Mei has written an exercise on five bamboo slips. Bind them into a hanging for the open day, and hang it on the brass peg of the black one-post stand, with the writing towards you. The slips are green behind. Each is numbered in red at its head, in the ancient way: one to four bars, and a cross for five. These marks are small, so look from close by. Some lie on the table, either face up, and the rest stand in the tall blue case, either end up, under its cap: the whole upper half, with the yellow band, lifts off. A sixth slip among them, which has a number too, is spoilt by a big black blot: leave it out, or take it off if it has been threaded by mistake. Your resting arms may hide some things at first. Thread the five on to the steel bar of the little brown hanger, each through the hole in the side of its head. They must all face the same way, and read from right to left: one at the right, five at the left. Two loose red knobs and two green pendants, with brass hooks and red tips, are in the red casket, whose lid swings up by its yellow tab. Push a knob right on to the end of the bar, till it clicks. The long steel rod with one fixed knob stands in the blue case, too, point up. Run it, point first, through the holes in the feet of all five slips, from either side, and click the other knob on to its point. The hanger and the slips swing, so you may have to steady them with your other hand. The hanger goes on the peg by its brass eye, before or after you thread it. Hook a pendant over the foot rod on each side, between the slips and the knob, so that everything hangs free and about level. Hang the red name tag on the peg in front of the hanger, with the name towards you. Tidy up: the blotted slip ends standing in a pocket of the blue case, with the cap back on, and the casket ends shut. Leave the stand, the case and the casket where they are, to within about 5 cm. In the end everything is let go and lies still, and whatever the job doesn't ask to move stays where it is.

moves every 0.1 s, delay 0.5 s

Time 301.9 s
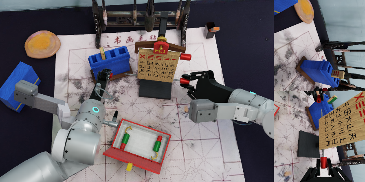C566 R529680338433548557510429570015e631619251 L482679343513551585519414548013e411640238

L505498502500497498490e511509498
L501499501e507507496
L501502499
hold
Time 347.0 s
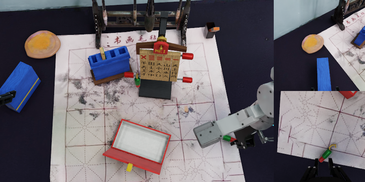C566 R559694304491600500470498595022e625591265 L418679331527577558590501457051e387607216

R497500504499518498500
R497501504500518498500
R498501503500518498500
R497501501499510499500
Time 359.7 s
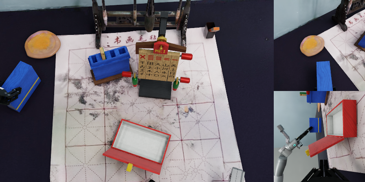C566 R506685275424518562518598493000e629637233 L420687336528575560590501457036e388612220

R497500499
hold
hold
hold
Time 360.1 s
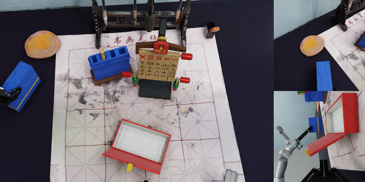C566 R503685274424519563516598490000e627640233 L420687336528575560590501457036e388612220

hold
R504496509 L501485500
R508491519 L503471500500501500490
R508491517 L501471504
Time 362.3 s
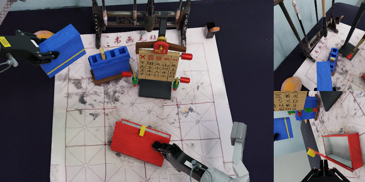C566 R510682297430543557534590474000e631630239 L454653345553574542562500422036e395608240

R501510507498500497500e494511496 L528499513501510502490
R501513505497500497500 L528506513500511502490
R500509502498500498500 L520503510500508501490
R500505503499500499500 L506511506
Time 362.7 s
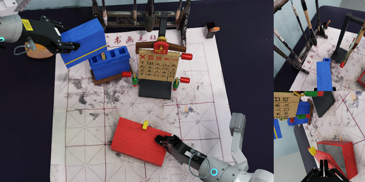C566 R512687301434551555539586468000e630632239 L467650349558575531547500412036e403605252

R500505502499500499500 L498518505
R500503502e497508493 L499516502
Re497508492 L500504502
L499498503
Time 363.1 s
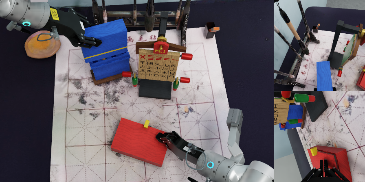C566 R513692304436556553544583465000e628635239 L479653353561577520532499405036e413604262

R502494497 L499498503
R503488496 L499498503
R504485497 L499498503
R504487498 L499498502
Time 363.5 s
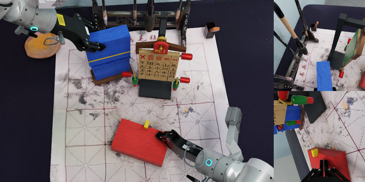C566 R513693305437557553545582465000e627636239 L479659353561577519531499405036e416606263

R503489499e502501492 L499498502
R502491500e501504491 L499498503e498493500
R501493498 L498497503e498492500
R501492497 L496497503
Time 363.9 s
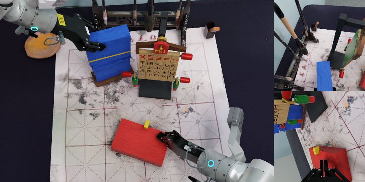C566 R513691304437557552545582464000e628636237 L480659354561577519531499405036e416606264

R502492498 L497497503
R502494499 L497497503
R501497500e499504495 L497497503
Re498505495 L497497503
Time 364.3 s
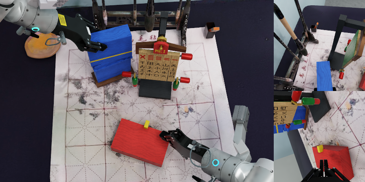C566 R515687304437557553545582464000e629636235 L480659354562577519531499405036e416605264

L497497503
L497497503
L498498502
L499498501
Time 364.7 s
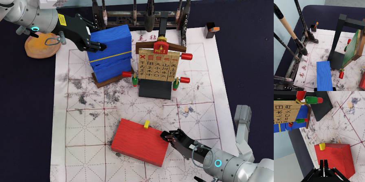C566 R515684303437557553545582465000e630635234 L480659353561577519530499405036e416604264

L500498501
L500498501
L501498501
L501498501
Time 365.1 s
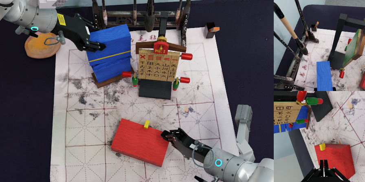C566 R515684303437557553545582464000e630636233 L479659354561577519531500405036e416604264

L501498501
L501498501
L501498500
L501498500
L501498500
hold
hold
L502498501
L502497502501499498490
L502498501
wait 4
L500503500
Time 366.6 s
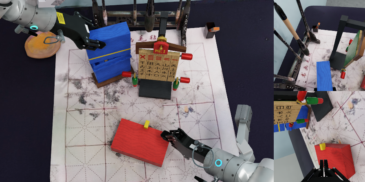C566 R515684303437557553545582465000e630636233 L480658354561576521531501405036e415604263

L500505500
L500507500
L500508500
L500506500
L499508500
L499511500
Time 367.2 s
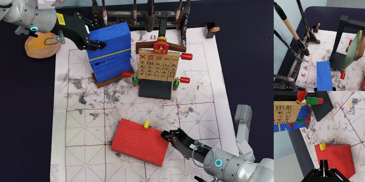C566 R515684303437557553545582465000e630636233 L480658354562576521532501405035e415604263

L499513500
L498512499
L498512499
L498512499
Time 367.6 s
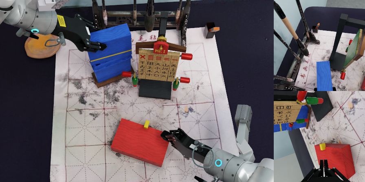C566 R515684303437557553545582465000e630636233 L480659354563575521531501405036e415605263

L498512499
L498512499
L498512499
L498512499
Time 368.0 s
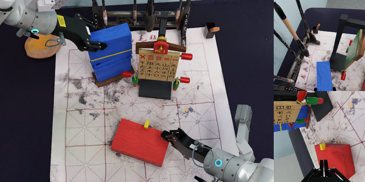C566 R515684303437557553545582465000e630636233 L480659355563574521531501405036e415605263

L498512499
L498512499
L498512499
L498512499
L498512499
L498512499
L499507499
L499502499
L500498499
L500495499
L502496497500495500490
L503497495501492500490
L503500492501493500490
L503500495500497499490
L502501497
hold
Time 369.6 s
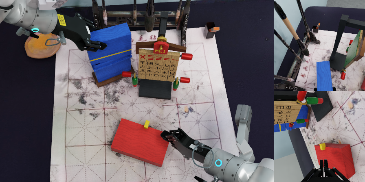C566 R515684303437557553545582465000e630636233 L480658355562575523534501406036e415605263

hold
hold
hold
L499502500
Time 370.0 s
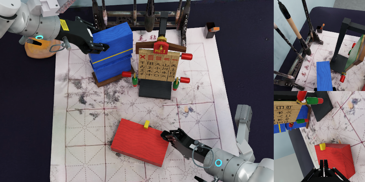C566 R515684303437557553545582465000e630636233 L481658353560575528541501409036e411606260

L498504501
L499507501
L500508500
L501506499
L500506500
L500507500
L500508500
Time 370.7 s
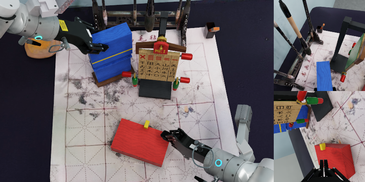C566 R515684303437557553545582465000e630636233 L481659353560575528541501409036e411607260

L500505500
L500503500
hold
hold
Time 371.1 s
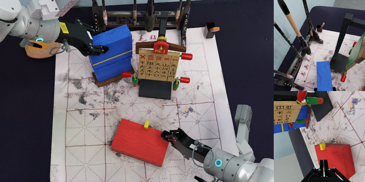C566 R515684303437557553545582465000e630636233 L481661353560575528541501409036e411608260

hold
hold
hold
L500501500500500500517
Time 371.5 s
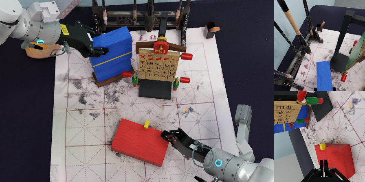C566 R515684303437557553545582465000e630636233 L481663353560575528541501409036e411608260

L500500500500500500517
L500500500500500500515
hold
hold
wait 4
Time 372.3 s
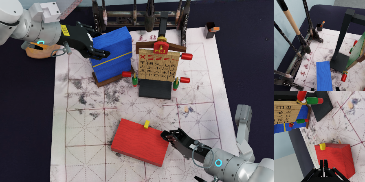C566 R515684303437557553545582465000e630636233 L481663353560575528541501409051e411608259

L493481496
L486463493
L479471486501498499500
L478489476501496499500
L477502469500496500500
L486502479
L486502480500498499500
L482502474500497498500
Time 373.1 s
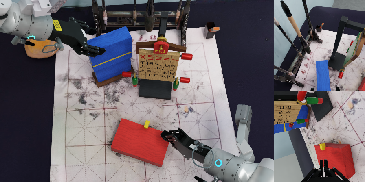C566 R515684303437557553545582465000e630636233 L477655351561575528541501409052e408606257

L476504470500496499500
L485504479500497500500
L486503479500497499500
L482503473500497499500
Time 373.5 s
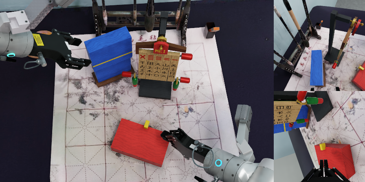C566 R515684303437557553545582465000e630636233 L470654341560574531545502410052e399606246

L477504471500496499500
L486503479
L488503483500498500500
L489501483500498500500
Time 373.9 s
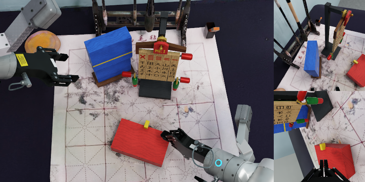C566 R515684303437557553545582465000e630636233 L464655331560573534549501413052e392605235

L488501485500498500500
L491501488500498499500
L493502490
L494502491
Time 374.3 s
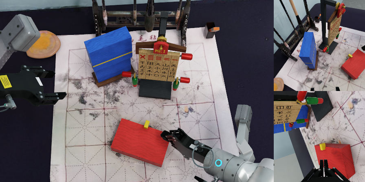C566 R515684303437557553545582465000e630636233 L457656322559572537552501415052e388604223

L495501492500499500500
L495501493
L495502493
L496502493500499500500
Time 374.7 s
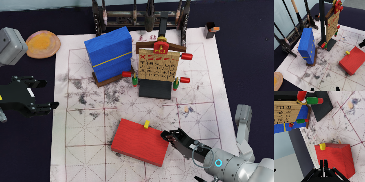C566 R515684303437557553545582465000e630636233 L454656317559571539554501416052e386602216

L497502494
L499501497
hold
hold
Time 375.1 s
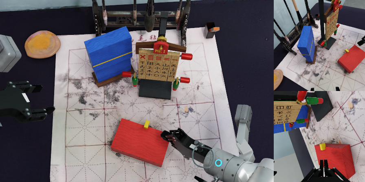C566 R515684303437557553545582465000e630636233 L452656314558571540555501417052e385600212

hold
R513492501499500500540
R526485503499500500540
R527486505501500499540
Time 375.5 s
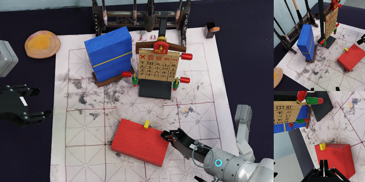C566 R515684303437557553545582465000e630635233 L451656313558571540556501417052e385600210

R530486504501500499521
R536481503500500499508e519472481
R533484505e515477482
R522492503
R514495501
R511495501
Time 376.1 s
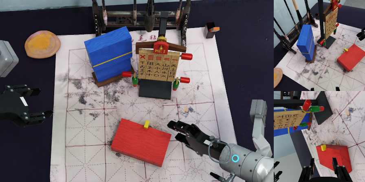C566 R523679304436557552544582464044e635628230 L451656312558571540556501417052e385600210

R509496501e502497492
R508497501e501500492
R507498500
R506497500
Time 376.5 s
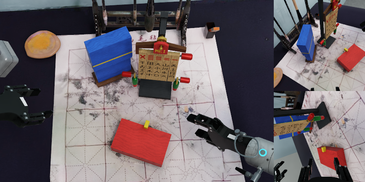C566 R534673305437557552545582464049e641620225 L451656312558571540556501417052e385600210

R507496500
R504498500
R502500500e499505495
Re498507495
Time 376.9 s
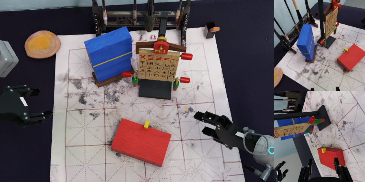C566 R537671306437557552545582464049e642617223 L451656312558571540556501417052e385600210

hold
hold
hold
hold
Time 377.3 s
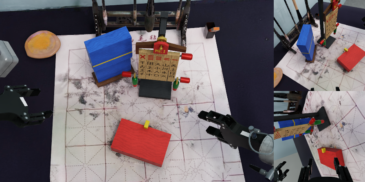C566 R539670306437558552545582464049e643615222 L451656312558571540556501417052e385600210

hold
hold
hold
hold
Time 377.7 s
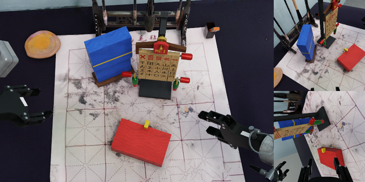C566 R539670306437558552545582464049e643617221 L451656312558571540556501417052e385600210

hold
hold
hold
hold
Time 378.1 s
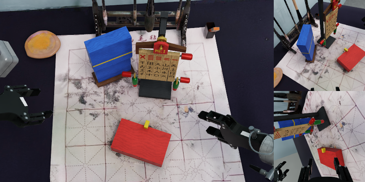C566 R539670306437558552545582464049e643617221 L451656312558571540556501417052e385600210

hold
hold
hold
hold
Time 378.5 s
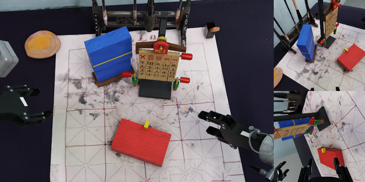C566 R539670306437558552545582464049e643617221 L451656312558571540556501417052e385600210

done
